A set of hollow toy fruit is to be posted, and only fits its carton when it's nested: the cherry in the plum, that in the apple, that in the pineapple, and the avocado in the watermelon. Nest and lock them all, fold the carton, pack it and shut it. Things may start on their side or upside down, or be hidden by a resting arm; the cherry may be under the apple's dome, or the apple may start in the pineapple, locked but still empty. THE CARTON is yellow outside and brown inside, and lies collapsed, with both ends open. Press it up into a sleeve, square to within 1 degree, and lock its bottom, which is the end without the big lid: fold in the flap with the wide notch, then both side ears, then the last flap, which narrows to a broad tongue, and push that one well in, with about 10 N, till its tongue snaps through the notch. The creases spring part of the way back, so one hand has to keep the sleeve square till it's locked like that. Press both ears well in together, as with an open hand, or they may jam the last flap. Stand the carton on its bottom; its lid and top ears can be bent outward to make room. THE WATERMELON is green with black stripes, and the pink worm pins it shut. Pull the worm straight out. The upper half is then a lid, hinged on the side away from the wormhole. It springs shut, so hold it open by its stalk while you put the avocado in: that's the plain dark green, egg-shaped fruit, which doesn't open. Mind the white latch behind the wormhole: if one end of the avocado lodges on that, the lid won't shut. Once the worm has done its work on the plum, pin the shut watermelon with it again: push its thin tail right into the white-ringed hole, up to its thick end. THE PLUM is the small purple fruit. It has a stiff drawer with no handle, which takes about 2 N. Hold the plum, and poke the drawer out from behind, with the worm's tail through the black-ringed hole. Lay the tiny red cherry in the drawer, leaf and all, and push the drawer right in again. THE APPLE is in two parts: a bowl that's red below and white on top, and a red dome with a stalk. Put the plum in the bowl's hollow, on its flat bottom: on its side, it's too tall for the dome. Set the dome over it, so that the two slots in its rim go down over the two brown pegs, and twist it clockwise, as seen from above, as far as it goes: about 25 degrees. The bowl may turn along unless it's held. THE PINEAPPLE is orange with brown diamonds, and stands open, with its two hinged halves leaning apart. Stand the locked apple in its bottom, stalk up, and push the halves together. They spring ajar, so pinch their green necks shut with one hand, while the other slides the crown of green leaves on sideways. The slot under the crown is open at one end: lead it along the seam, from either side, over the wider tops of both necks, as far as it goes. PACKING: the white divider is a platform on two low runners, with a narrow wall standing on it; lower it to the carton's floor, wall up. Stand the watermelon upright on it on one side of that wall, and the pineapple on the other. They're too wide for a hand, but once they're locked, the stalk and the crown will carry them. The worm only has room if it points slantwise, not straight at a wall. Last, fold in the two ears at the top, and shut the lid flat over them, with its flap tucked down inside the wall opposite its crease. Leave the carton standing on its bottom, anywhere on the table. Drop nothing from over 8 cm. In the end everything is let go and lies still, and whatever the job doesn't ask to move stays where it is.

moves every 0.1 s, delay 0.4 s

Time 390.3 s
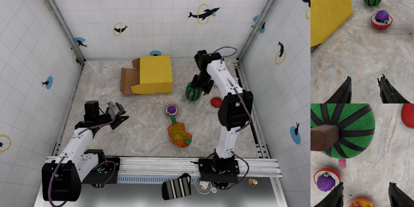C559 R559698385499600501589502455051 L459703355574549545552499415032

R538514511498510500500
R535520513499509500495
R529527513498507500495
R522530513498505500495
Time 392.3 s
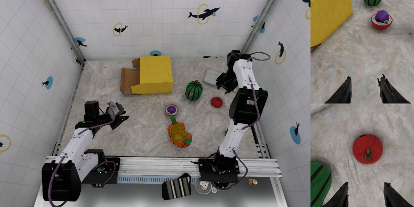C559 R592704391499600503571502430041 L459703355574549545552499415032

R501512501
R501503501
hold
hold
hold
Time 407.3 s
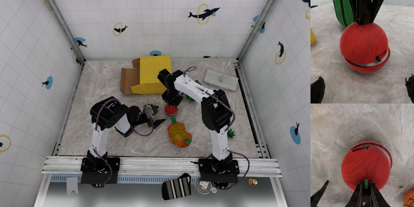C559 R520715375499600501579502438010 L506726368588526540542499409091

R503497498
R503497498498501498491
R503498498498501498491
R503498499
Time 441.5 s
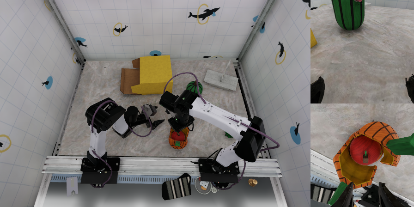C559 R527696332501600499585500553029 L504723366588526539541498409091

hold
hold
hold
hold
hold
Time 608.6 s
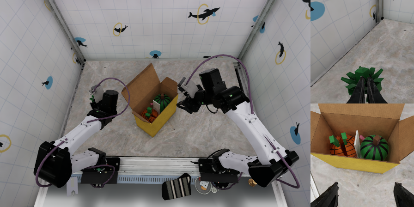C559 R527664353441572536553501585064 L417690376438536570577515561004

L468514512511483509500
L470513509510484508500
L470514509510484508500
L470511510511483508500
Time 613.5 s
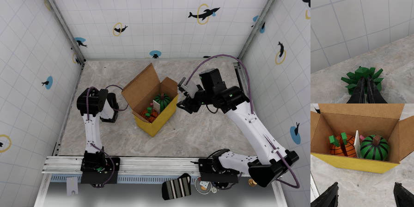C559 R527664353441572536553501585064 L393725391408510538539517590004

L501498504
L501498504
L501499503
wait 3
L500500500501500500514
L500500500501500500506
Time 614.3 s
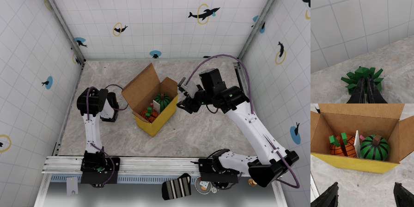C559 R527664353441572536553501585064 L393725392408509538539516591004

hold
hold
hold
hold
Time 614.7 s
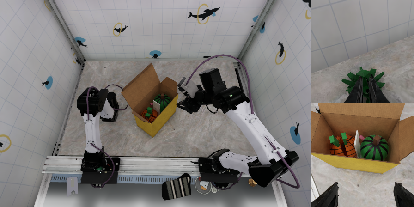C559 R527664353441572536553501585064 L393725392408509538539515591011

hold
hold
hold
L500500500499500500506
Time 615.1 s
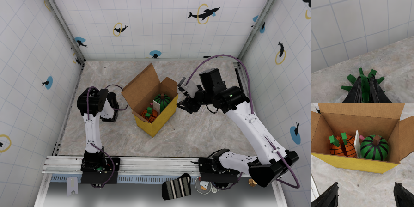C559 R527664353441572536553501585064 L393725392408509538539515591011

L500500500499500500506
hold
hold
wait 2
L500501498
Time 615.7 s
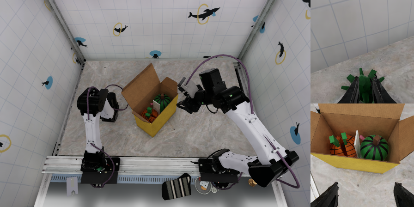C559 R527664353441572536553501585064 L393725392408509538539515591016

L499503497498499500500
L503500495
L506496494
L509492493
L512488493
L513483494503500499500
L512481494504501499500
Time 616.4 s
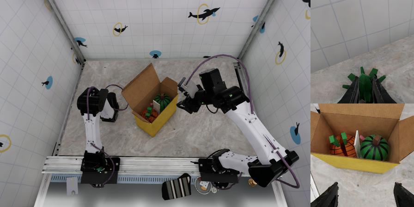C559 R527664353441572536553501585064 L393725391408510537538517591016

L509486490502500493500
L507490486501498488500
L506483489505497484500
L506478495508498481500
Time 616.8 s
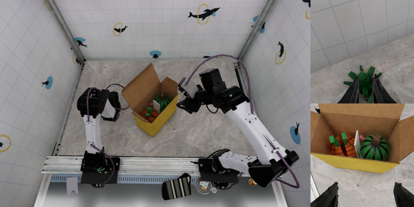C559 R527664353441572536553501585064 L396723391408510538539517590016

L505488496505499485500
L504499494501500490500
L503508493498501494500
L503507495498502496500
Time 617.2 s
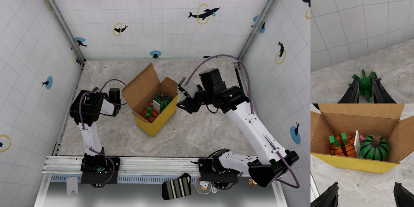C559 R527664353441572536553501585064 L398715390408516536538508592016

L503503498500502496500
L503502499500502497500
L503501499
L502498499
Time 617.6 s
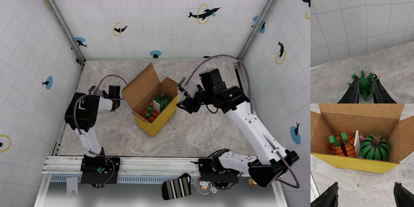C559 R527664353441572536553501585064 L398713389409522535537503593016

L501498499
L500498498
L499501498
L499502498
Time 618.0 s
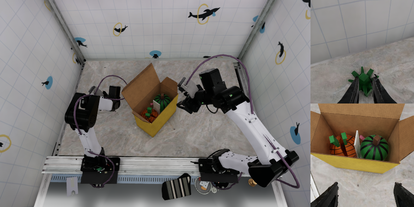C559 R527664353441572536553501585064 L399714389410525536538502592016

hold
hold
hold
hold
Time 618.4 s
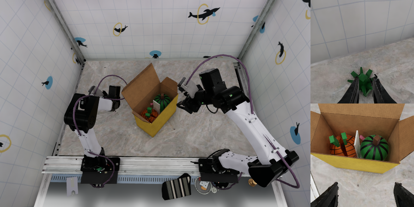C559 R527664353441572536553501585064 L399714389411525537538501592016

R487506499498496494500 L498499501496506500500
R473513499495493488500 L497499502492512499500
R475512500496494488500 L498498503493512499500
R476512500495494486500 L497494508493514499500
R478511498495495485500 L496494511492517499500
R482507500496496487500 L496496509493515499500
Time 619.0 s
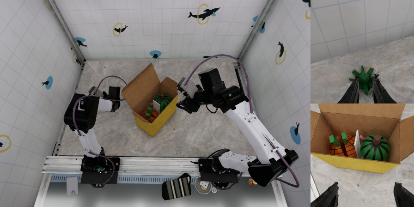C559 R526664353441572536553501585064 L399714388411526537539503592016

R478513496495494485495 L497495510492517499506
R478516496494494482495 L498495511491519499506
R482511497496494485500 L499496509493516499500
R480514496495493484500 L498496510493517499500
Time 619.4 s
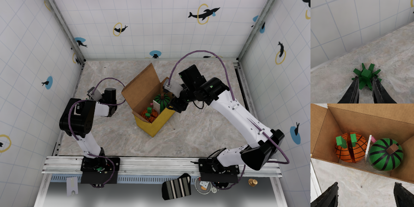C559 R513669354447581524541500591064 L398715387418532547553513584016

R481515495494493482500 L499497511491520499500
R485510497496494485500 L499497509493516499500
R484514497497494487500 L500495509492518499500
R487515499498495489500 L501498509490521499500
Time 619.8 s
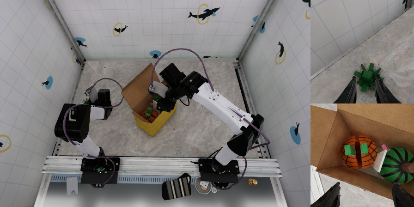C559 R503673354455588515533501594060 L397714387426538555565520574021

R489515502499496492500 L498500506487524499506
R492520500499497493500 L499502505485525499506
R502524496498498492500 L502503505484527499505
R505526495498499492500 L504503506483528498500
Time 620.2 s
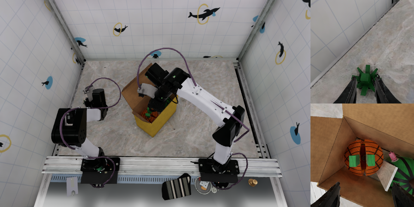C559 R494676354463593509528501596060 L396714389435544562575524562021

R505523496499499493500 L504500509484529498500
R503515498500499495500 L504494512486529498500
R502508500501499497500 L504491513488529498500
R502506500501499497500 L504492511488529498500
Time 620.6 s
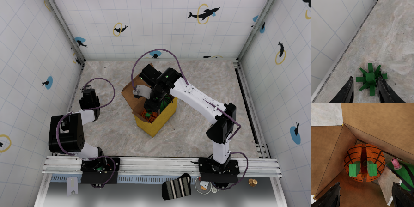C559 R490679355466594507525502597060 L393714388446552566584530545027

R503506500501500496500 L504492510488529498506
R503506499500500496500 L504493509487529498506
R503506499500499497500 L504496508486529497505
R503505499 L504502506485529496500
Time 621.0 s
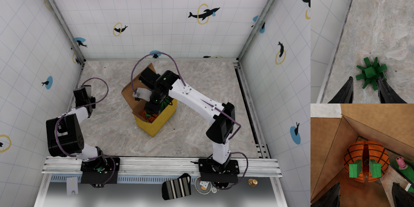C559 R491684354469595506525502597060 L392716388463565566592533519028

R503505499 L504506503484528496500
R502503499 L504506501483528496500
R501503499 L504504501484528495500
R501502499 L503503500484528495500
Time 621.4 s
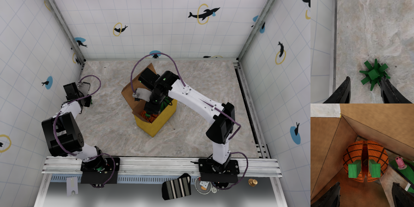C559 R491684354470595507525501597060 L390712390480574564594533490034

R501502499 L504504498484528495506
R501501499 L505506496483528494506
R502500498 L505506495483527494505
R502500498 L504506494483527493500
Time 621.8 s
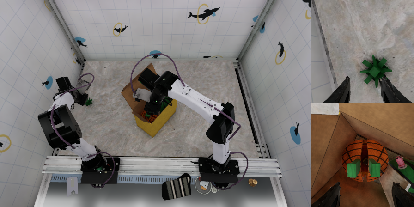C559 R491685354471595507524501597060 L389712391495584554589529464035

R501499499 L504505492483526493500
R501498499 L504505491482526492500
R500498500 L505505489482525492500
R500498500 L505506488481525492500
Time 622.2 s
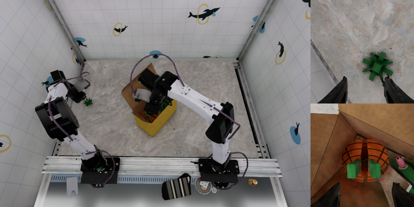C559 R491686354471596506524501597060 L387712393506591541577522440041

R499498500 L506506486485518492504
R499498500 L506507485488512493500
R499498500 L507507484491506494500
R500498500 L504506489493503495500
